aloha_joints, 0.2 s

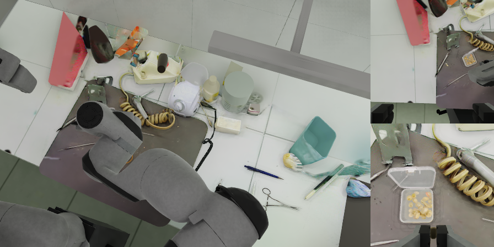R joints 59 54 4 -78 -18 142 97, 368 338 77, 22 11 -97, 40 -92 -2, 6. L joints 13 -34 21 -150 12 119 68, 308 553 337, 4 0 -100, 3 -100 0, 78. Camera 112 -33 1105, 33 14 -93, 39 -92 0
[0.220, -0.598, 0.359, -2.616, 0.210, 2.076, 1.179, 1.00, 1.034, 0.942, 0.076, -1.358, -0.322, 2.478, 1.688, 0.08]

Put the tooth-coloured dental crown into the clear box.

[0.220, -0.598, 0.359, -2.616, 0.210, 2.076, 1.179, 1.00, 1.070, 1.085, 0.055, -1.138, -0.328, 2.414, 1.701, 0.02]
